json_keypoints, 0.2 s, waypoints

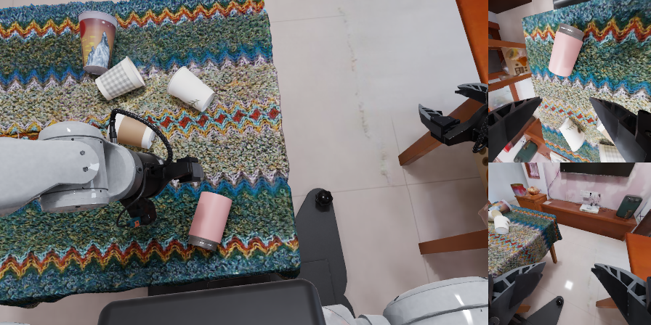R 358 -416 172, 75 29 -59, 37 -93 2, 79. L 276 82 135, 14 -36 -92, 2 93 -36, 79. Camera 94 -21 835, 27 -3 -96, -11 -99 0
{"right": {"points": [267.3, -450.9, 242.8, 339.1, -370.3, 170.7, 376.0, -461.9, 172.7]}, "left": {"points": [258.5, 125.1, 245.9, 276.5, 127.8, 117.4, 274.8, 35.7, 153.2]}}

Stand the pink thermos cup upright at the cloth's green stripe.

{"left": {"points": [230.9, 106.0, 230.3, 242.1, 113.6, 101.2, 223.0, 21.7, 131.9]}}
